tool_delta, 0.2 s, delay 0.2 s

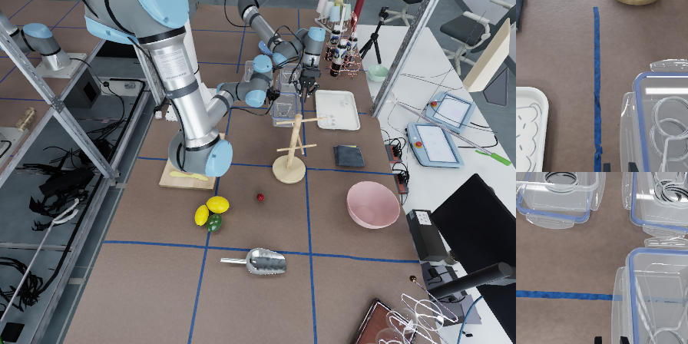R 56 900 1065, 11 93 36, 99 -9 -9, 19. L 240 900 1084, -11 92 -37, -99 -9 8, 19. Camera 1002, 1 82 57, 100 -1 0

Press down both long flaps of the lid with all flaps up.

R495499515500500500501 L494499515500500500500
